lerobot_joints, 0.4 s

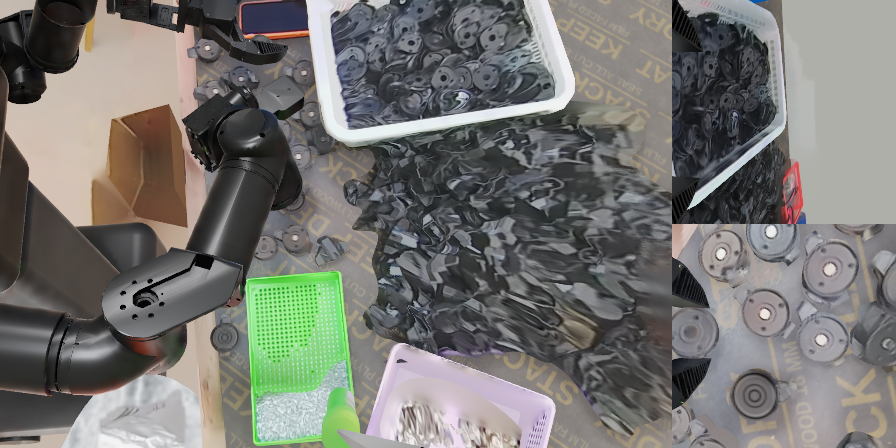R joints -88 -11 98 -81 -160 56 -71, 370 48 34, 0 0 -100, 62 -79 0, 41. L joints 1 8 9 -157 16 77 -3, 475 228 209, 95 -14 -26, -14 -99 0, 94. Camera 482 -417 1071, 3 35 -93, 100 -7 0
{"right_j1.pos": -87.7, "right_j2.pos": -10.6, "right_j3.pos": 98.0, "right_j4.pos": -81.1, "right_j5.pos": -159.6, "right_j6.pos": 55.8, "right_j7.pos": -70.6, "right_grip.pos": 44, "left_j1.pos": 1.3, "left_j2.pos": 8.4, "left_j3.pos": 9.5, "left_j4.pos": -157.2, "left_j5.pos": 16.1, "left_j6.pos": 76.7, "left_j7.pos": -2.6, "left_grip.pos": 100}

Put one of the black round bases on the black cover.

{"right_j1.pos": -88.6, "right_j2.pos": -6.6, "right_j3.pos": 97.2, "right_j4.pos": -65.8, "right_j5.pos": -154.6, "right_j6.pos": 66.8, "right_j7.pos": -63.7, "right_grip.pos": 34, "left_j1.pos": 1.3, "left_j2.pos": 8.4, "left_j3.pos": 9.5, "left_j4.pos": -157.2, "left_j5.pos": 16.1, "left_j6.pos": 76.7, "left_j7.pos": -2.6, "left_grip.pos": 100}
